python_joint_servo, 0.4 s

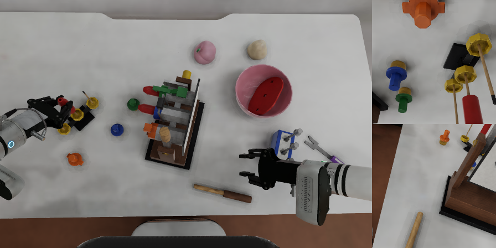R joints -5 87 -113 -89 95 54 249, 241 -158 101, 23 68 -70, 94 3 34, 35. L joints 5 -84 112 91 -80 -25 222, 380 268 129, 66 -38 -65, 50 86 0, 20. Camera 149 3 782, 27 -3 -96, -1 -100 3
right.servo_j([-0.088, 1.519, -1.979, -1.551, 1.662, 0.938, 4.338])
right.gripper.move(0.035)
left.servo_j([0.096, -1.469, 1.960, 1.594, -1.391, -0.444, 3.874])
left.gripper.move(0.020)

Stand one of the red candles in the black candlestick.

right.servo_j([0.259, 1.586, -1.954, -1.398, 1.549, 0.883, 3.901])
right.gripper.move(0.036)
left.servo_j([0.065, -1.558, 1.996, 1.411, -1.590, -0.395, 4.154])
left.gripper.move(0.000)
